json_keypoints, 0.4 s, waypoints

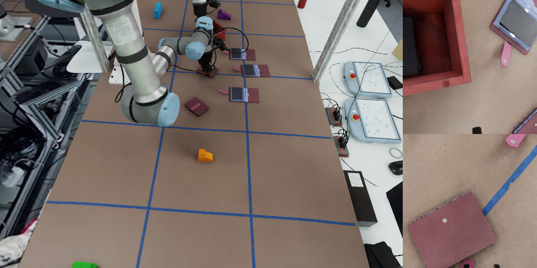R 383 -51 47, 5 11 -99, 62 -78 -6, 31. L 351 201 104, 13 -28 -95, 48 -82 31, 0. Camera 407 -1153 1001, -2 59 -81, 100 6 1
{"right": {"points": [377.6, -64.2, 166.0, 367.3, -30.7, 48.5, 398.9, -70.5, 45.4]}, "left": {"points": [335.9, 234.3, 218.4, 356.1, 192.5, 107.3, 346.5, 209.2, 101.1]}}

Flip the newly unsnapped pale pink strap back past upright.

{"right": {"points": [370.3, -79.7, 158.8, 364.5, -41.2, 42.5, 390.7, -85.2, 38.0]}, "left": {"points": [341.2, 246.6, 224.2, 359.3, 210.2, 110.8, 349.2, 226.7, 105.7]}}
